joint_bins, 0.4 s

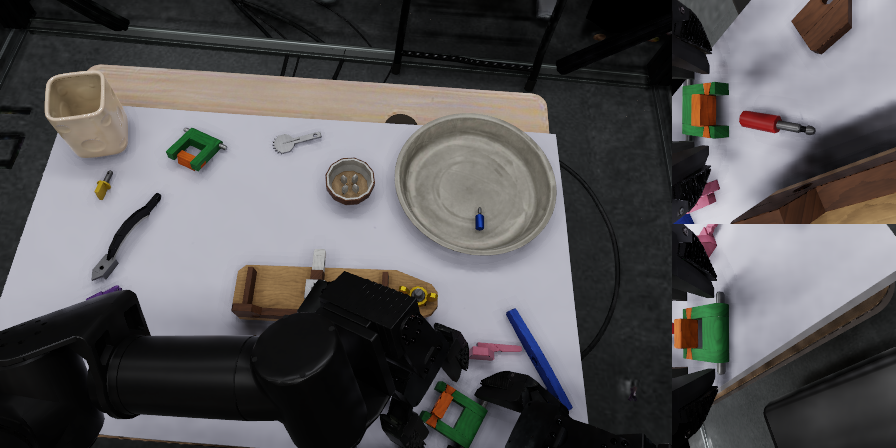R joints -61 -82 91 -152 108 -46 18, 220 -135 32, 24 44 -87, -88 48 0, 70. L joints -45 22 -76 -125 163 -62 75, 235 -107 39, -24 -43 -87, 87 -49 0, 71. Camera 155 21 759, 41 3 -91, 7 -100 0

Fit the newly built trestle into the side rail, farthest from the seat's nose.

128 128 128 128 128 128 128 215 130 127 127 130 128 130 126 222
